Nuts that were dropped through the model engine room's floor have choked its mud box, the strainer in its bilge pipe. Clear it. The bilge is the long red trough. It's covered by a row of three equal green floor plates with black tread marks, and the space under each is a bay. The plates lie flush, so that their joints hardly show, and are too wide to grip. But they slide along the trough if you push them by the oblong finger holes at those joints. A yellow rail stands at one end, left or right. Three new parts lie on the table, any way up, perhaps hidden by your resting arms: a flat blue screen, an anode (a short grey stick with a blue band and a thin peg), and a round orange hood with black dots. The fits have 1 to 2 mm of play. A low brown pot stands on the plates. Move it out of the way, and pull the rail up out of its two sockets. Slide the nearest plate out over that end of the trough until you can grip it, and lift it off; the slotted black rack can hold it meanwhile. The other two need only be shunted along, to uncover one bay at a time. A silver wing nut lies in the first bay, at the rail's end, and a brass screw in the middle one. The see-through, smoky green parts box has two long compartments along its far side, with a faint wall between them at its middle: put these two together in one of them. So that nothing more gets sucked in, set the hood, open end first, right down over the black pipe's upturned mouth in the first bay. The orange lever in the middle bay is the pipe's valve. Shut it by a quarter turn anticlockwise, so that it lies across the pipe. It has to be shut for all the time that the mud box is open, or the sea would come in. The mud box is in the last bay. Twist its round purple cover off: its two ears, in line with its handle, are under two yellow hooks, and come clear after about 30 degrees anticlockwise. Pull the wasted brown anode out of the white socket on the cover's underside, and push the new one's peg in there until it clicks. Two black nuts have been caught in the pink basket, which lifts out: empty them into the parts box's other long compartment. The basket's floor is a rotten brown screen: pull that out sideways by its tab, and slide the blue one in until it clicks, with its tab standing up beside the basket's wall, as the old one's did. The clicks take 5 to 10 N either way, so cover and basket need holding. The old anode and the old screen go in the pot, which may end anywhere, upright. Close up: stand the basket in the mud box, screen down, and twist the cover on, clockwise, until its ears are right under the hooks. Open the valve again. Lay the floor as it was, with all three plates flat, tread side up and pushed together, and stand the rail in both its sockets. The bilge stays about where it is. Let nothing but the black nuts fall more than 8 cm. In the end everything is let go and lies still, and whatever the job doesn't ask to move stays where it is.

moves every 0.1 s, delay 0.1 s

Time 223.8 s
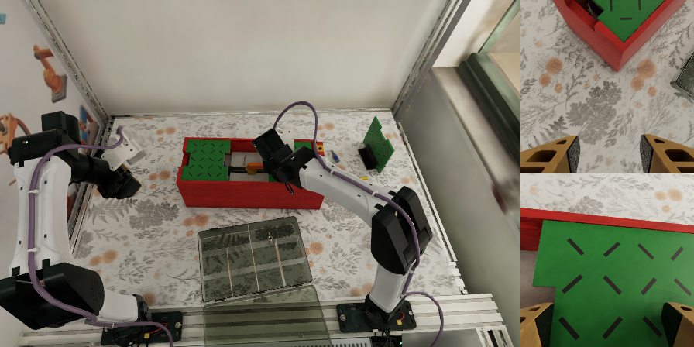C557 R522680388512570570599484499070 L424659353536587534568500427041

R523504488494503496500
R522504488494503496500
R520504488495503496500
R516504490496502497500
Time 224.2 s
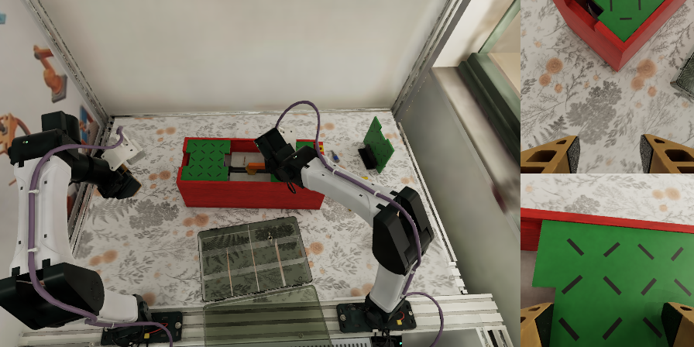C557 R523680388513571570599484499070 L424659353536587534568500427041

R513503491496502497500
R510503492497501498500
R507502494498501498500
R507502494498501498500
R507502494498501498500
R508502494497501498500
R508502494497501498500
R507502494498501498500
R507502494498501498500
R508502494498501498500
R507502494498501498500
R507502494497501498500
R507502494498501498500
R507502494498501498500
R507502494498501498500
R507502494498501498500
R507502494497501498500
R507502494498501498500
R506498494498501498500
R506494494498501498500
R502484495497501499500
R499474496497500499500
R489465501496499502500
R478459508497497506500
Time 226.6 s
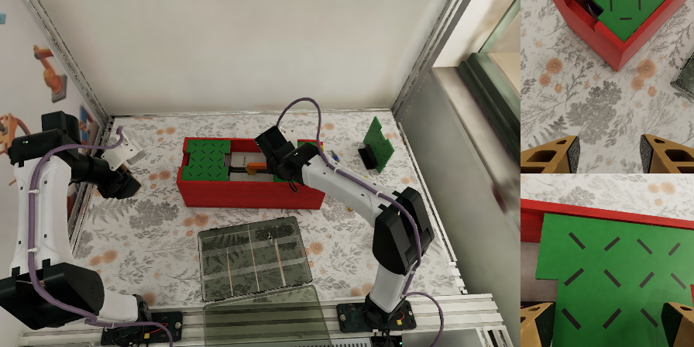C557 R525678386515574565598480500070 L424659353536587534568500427041

R466464514496495511500
R460472514494494513500
R456483514493493514460
R455490514492492515460
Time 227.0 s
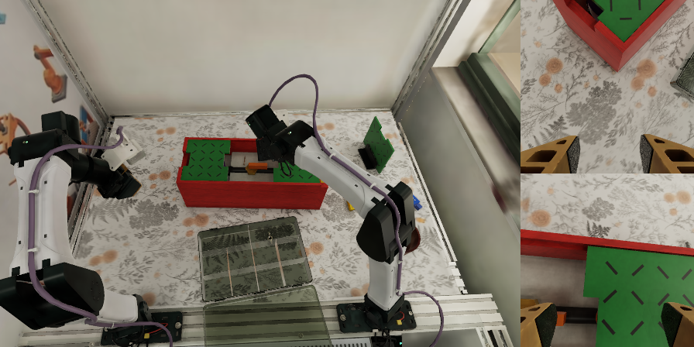C557 R516670390507578562599487505061 L424659353536587534568500427041

R456494513492492516469
R456495513493492516488
R460499513494493515494
R464502511495494514500
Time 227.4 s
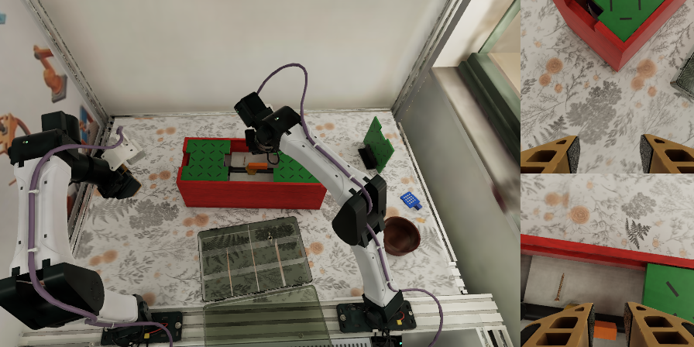C557 R503673394494585552599498513020 L424659353536587534568500427041

R469502509496495513500
R476497507498496511500
R479494507500497510500
R482492507502498509500
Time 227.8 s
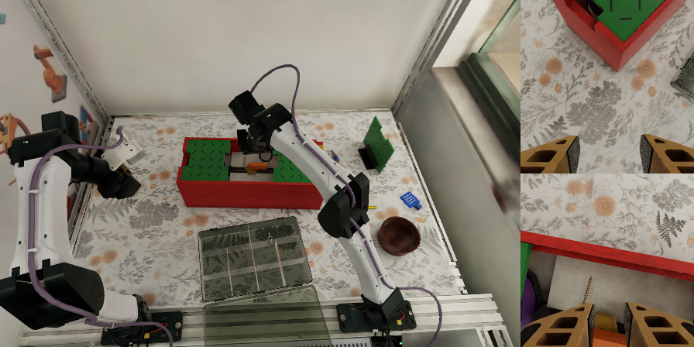C557 R496679396486589543598506518020 L424659353536587534568500427041

R482492508503498509500
R483493509503499509500
R482493511504499508500
R482494512504499508500
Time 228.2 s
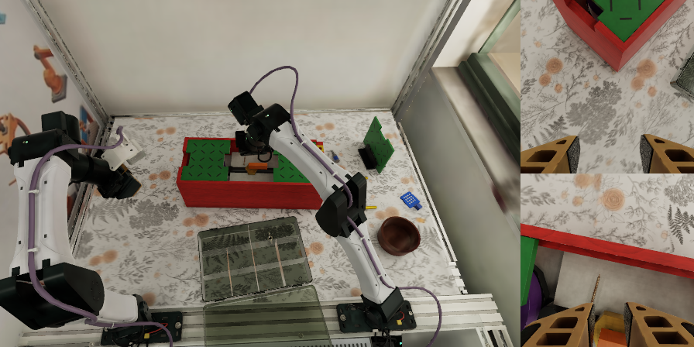C557 R495681395484590541598509519020 L424659353536587534568500427041

R483492513505499508500
R484490511505499509500
R486486511506500509500
R487485512507500508500
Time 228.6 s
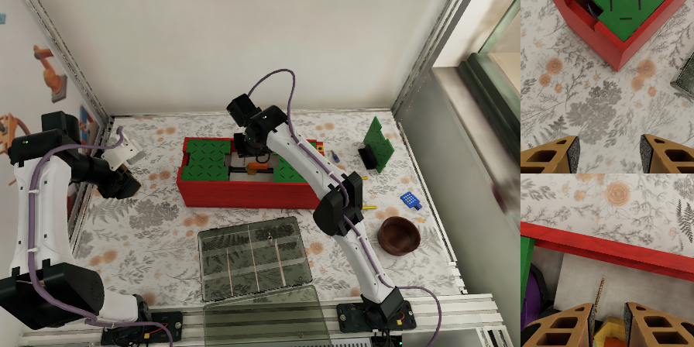C557 R494684395483591538598510520020 L424659353536587534568500427041

R487483512507500508500
R486480513508500508500
R486480513508500508500
R486480513508500508500
R486480513508500508500
R486480513508500508500
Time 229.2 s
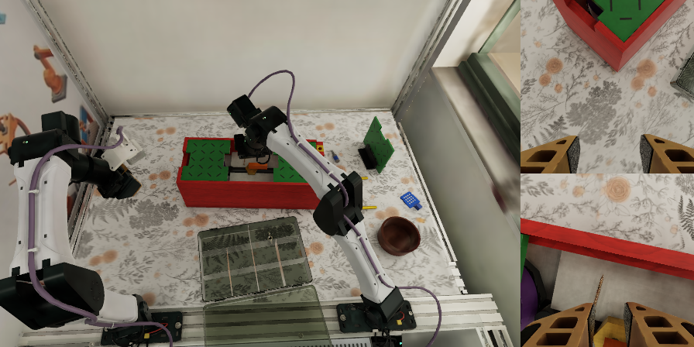C557 R494685395483591538598510520020 L424659353536587534568500427041

R487482512508500508500
R490488510506500506500
R493493506503500504500
R496495503
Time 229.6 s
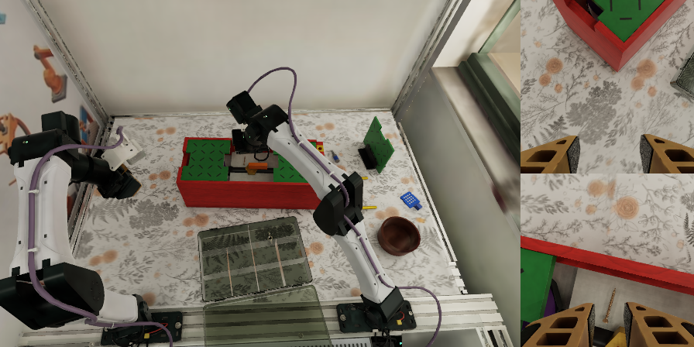C557 R491681398478588542597514521020 L424659353536587534568500427041

R497495502
R498498501
R498499501
R498499501
R498499501
R499499501
R498499501
R498499501
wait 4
R499502501501501499500
R499505501501501497500
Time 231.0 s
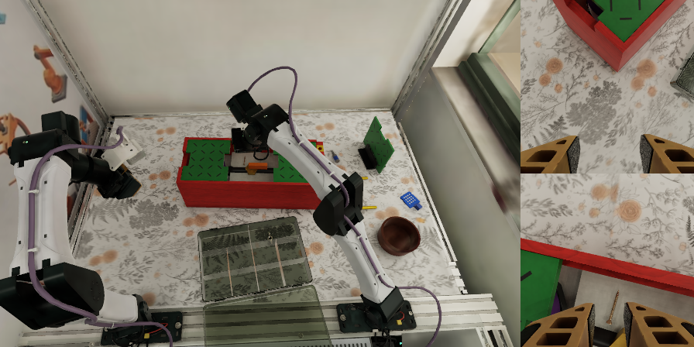C557 R490680398477587543597516521020 L424659353536587534568500427041

R499513501500501493500
R500520502500501490500
R503525500499501488500
R505527493498501487500
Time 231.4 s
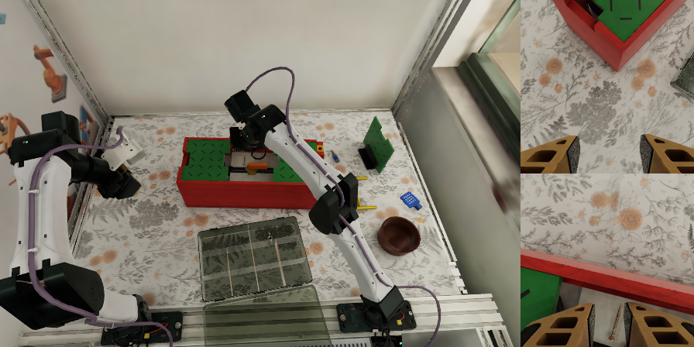C557 R489682401478587545597514520020 L424659353536587534568500427041

R506524493498500488500
R507519494499500490500
R507518495499500492500
R505518495499500493500
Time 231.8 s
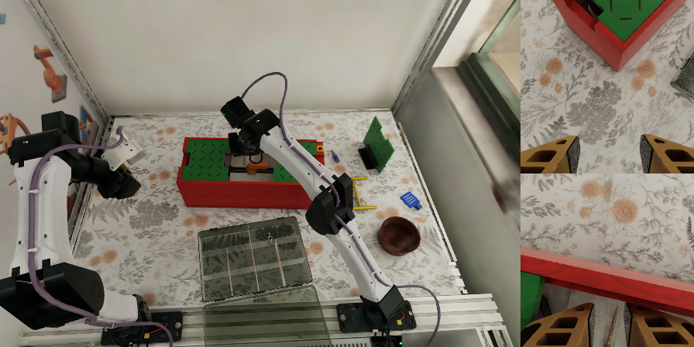C557 R490688400484589543598508519020 L424659353536587534568500427041

R502508497501500495500
R500500500504499497500
R500500499504499497500
R501502498503499497500
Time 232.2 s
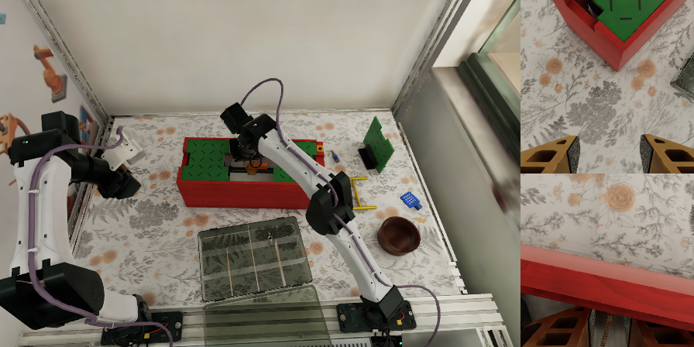C557 R490693399487590542598506518020 L424659353536587534568500427041

R501502497502499497500
R501502497501499497500
R502503496500499497500
R503503495500499496500
